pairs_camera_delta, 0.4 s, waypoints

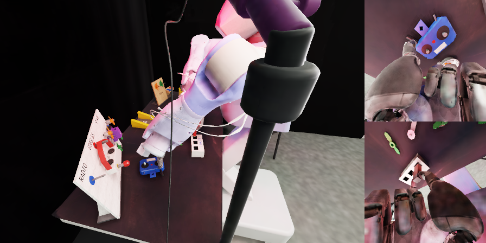R 69 23 834, -16 83 53, 2 -53 85, 17, tips -48 -76 197, -46 -102 197, -28 -75 101, -8 -76 93, 11 -84 84. L -121 168 722, -33 83 45, -25 -54 80, 90, tips -61 45 196, -62 151 196, -28 79 96, -7 80 91, 13 87 82. Camera 597, 0 -83 -55

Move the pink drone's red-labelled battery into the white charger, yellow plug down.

R: position x=+1 y=+5 z=+1 rotation rx=-0.4 ry=+0.0 rz=-0.5 grip=-7 thumb thumb_x=+0 thumb_y=+0 thumb_z=+0 | L: position x=+0 y=+0 z=+0 rotation rx=+0.0 ry=+0.0 rz=+0.1 grip=+3 index index_x=+0 index_y=+0 index_z=+0
